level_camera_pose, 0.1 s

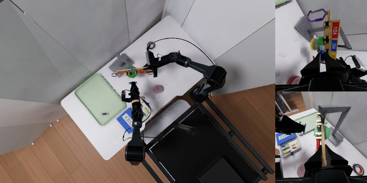R 49 1051 305, -74 66 -11, -15 0 99, 8. L -30 1072 201, -14 36 92, 7 -93 37, 12. Camera 1284, 0 99 14, 100 0 0
R512763326426566489485500599008 L492768300486536592507407537012

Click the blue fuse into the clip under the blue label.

R512763326426566489485500599000 L491766305482529594504405530000
